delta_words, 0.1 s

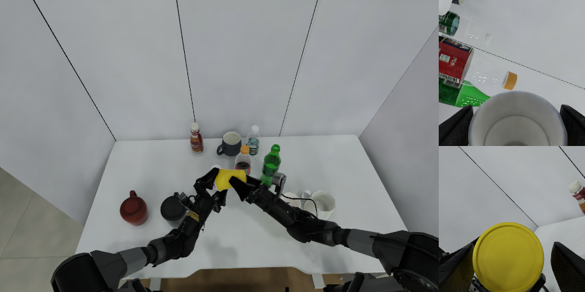R 46 599 353, -76 -9 64, 41 69 60, 65. L -11 620 364, 50 -8 87, -37 -92 13, 73. Camera 844, -2 78 63, 100 2 0

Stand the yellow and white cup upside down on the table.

R right 0 tipaway 0 close 12 L right 0 tipaway 0 close 2
